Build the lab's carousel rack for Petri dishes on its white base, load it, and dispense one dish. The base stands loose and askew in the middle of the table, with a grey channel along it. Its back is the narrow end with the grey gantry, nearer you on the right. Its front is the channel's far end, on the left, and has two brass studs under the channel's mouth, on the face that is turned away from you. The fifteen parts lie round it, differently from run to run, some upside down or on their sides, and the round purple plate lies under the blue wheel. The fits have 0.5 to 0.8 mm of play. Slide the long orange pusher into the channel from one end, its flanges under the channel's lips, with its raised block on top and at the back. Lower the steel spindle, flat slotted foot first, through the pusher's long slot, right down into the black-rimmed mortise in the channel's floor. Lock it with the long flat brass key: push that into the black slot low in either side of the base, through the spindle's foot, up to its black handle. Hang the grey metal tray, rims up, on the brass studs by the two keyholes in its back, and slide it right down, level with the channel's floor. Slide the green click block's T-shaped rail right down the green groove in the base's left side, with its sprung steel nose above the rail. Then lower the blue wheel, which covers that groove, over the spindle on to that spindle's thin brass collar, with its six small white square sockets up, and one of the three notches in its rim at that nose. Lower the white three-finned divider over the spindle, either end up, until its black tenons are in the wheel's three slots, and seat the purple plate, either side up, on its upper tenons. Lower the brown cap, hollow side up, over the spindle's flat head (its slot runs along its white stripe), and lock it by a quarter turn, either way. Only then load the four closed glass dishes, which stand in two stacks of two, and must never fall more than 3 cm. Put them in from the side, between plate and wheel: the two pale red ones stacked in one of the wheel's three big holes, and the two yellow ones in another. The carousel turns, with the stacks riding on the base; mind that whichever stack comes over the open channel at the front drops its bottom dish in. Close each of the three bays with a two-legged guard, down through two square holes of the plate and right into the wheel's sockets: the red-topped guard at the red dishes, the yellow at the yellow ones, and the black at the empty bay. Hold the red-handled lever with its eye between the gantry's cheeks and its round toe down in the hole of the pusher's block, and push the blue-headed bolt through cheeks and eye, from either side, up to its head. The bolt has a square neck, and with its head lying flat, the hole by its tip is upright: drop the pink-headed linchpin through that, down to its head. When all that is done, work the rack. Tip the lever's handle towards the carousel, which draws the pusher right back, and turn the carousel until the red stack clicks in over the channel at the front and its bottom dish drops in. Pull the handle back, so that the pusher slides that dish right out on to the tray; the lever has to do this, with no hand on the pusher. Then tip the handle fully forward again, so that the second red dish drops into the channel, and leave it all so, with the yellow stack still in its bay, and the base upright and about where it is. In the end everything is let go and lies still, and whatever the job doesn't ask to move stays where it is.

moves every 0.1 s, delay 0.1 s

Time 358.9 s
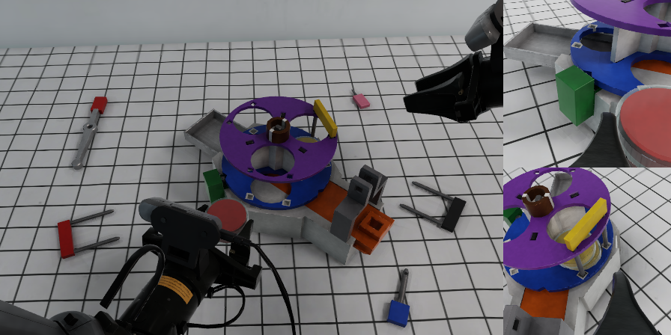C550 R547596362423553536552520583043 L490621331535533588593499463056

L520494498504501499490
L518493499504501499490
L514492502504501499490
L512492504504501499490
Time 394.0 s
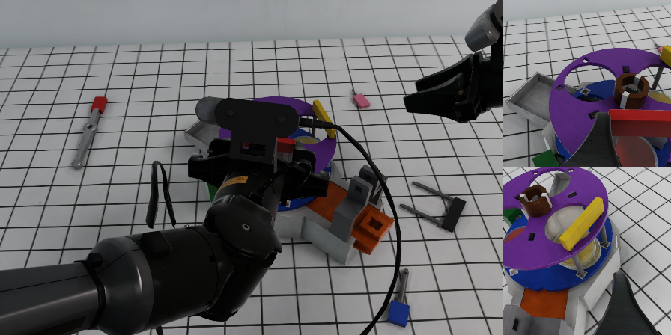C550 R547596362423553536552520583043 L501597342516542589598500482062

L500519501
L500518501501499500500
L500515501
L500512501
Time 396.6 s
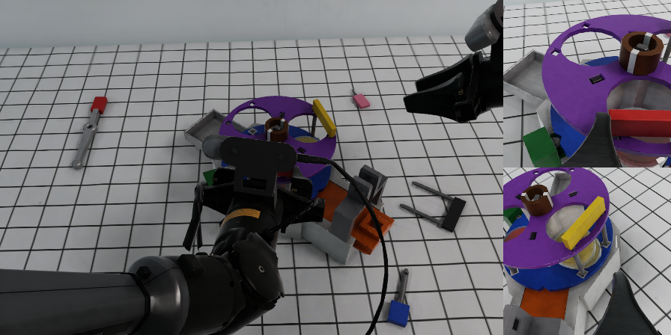C550 R547596362423553536552520583043 L501609342515541590599500483062

L500502500500500500512
L500500500500500500508
L500496500
L500495500
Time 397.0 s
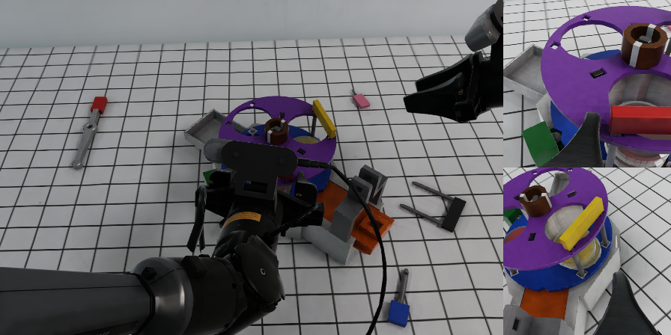C550 R547596362423553536552520583043 L501611342515542590599501483073

L500495500
R501501500496504502500 L498491490
R503503500493507504500 L496487480
R505505499488511507500 L492483473502501498500
R506505498485514509500 L488481472504500496500
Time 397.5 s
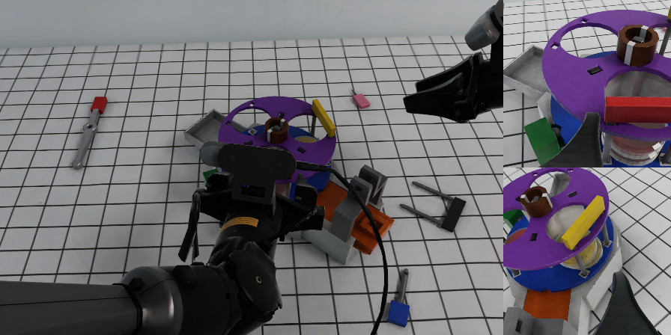C550 R548597362423553535555526580043 L500608337516541590598500482073

R505504497483517510500 L485484485506502493500
R503502496482517511500 L483487497508503489500
R502499496483517512505 L482491504508505488500
R502498496483517512505 L479493505507507489500
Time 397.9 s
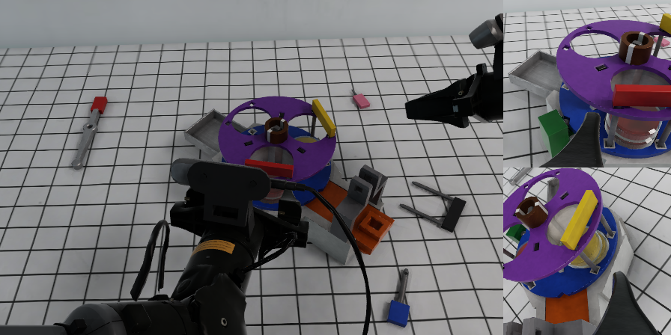C550 R548599360424553537563547562044 L495604333522533592597494478073

R503499496483517512507 L475494504505507490500
R503499496483517512500 L472496502504506491500
R504499496483518512506 L474499503503505490500
R505499496483518511500 L476501505502504489500
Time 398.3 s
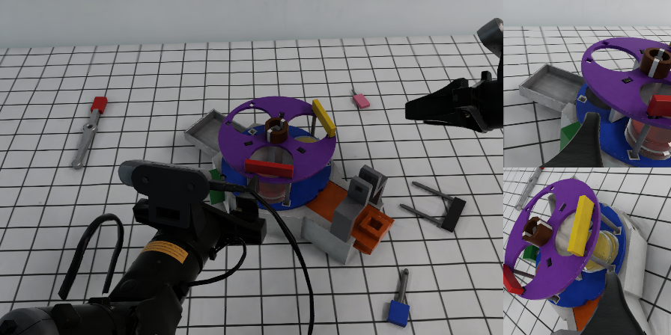C550 R549600358424551540565563542051 L487604334530526592595487473073

R507500497483518511506 L483500505502504488500
R508501497484517511500 L488499504501504487500
R510502497484518511506 L494501500500505489500
R511503497483518511500 L497504498498504491500
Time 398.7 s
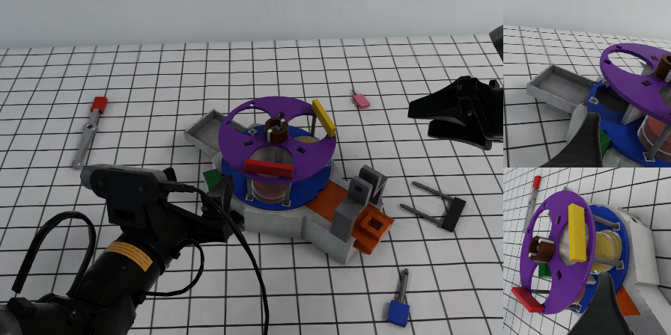C550 R551601356426551544562577514059 L480604335537521590591474468073

R512503498483518511505 L499503498499503495500
R513504498483518510500 L499502499499501497500
R514505498483518510505
R515506498483518510500 L498500501
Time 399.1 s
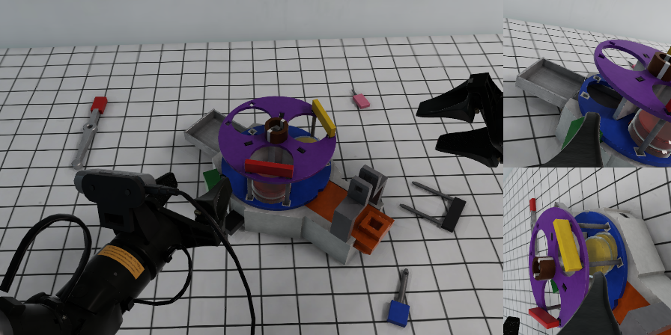C550 R554603355429553547553583487065 L480605334541520589589469466073

R516507497483518510505 L498500502
R517508497483518510500 L498500501
R517509497483518510505
R517509497483518509500
